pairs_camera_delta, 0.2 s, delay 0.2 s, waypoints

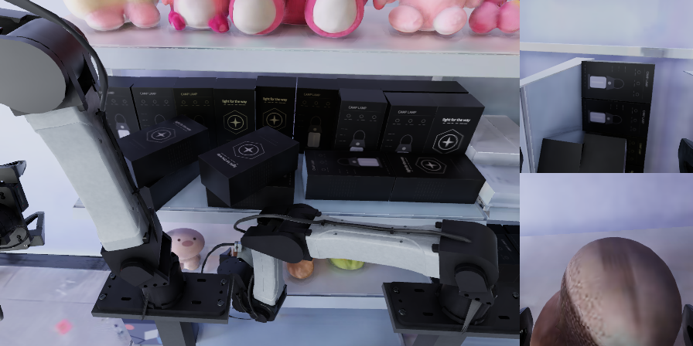R -36 225 969, 1 -43 90, 100 2 0, 97. L -402 33 587, -12 -41 91, -4 -91 -42, 98. Camera 499, 0 -80 -59

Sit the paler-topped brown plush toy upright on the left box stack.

R: position x=-6 y=+0 z=+2 rotation rx=-0.6 ry=-1.6 rz=-1.6 grip=-56 | L: position x=+0 y=+0 z=+0 rotation rx=-0.3 ry=-0.1 rz=+0.5 grip=+1
